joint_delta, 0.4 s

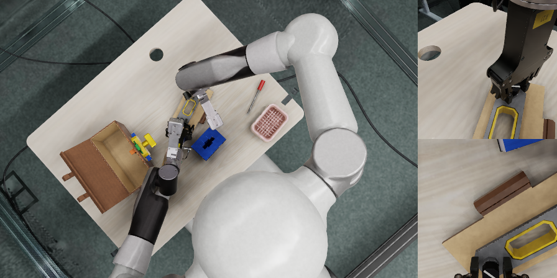R joints 72 32 -113 -80 -24 -16 54, 388 -153 40, 0 0 -100, 24 97 0, 27. L joints -22 28 75 -87 -39 18 11, 350 -48 35, 48 -60 -64, -77 -63 1, 21. Camera 182 -22 1421, 5 -4 -100, -67 -74 0

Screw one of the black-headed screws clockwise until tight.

R541475446510108184232497 L500500500500500500500499
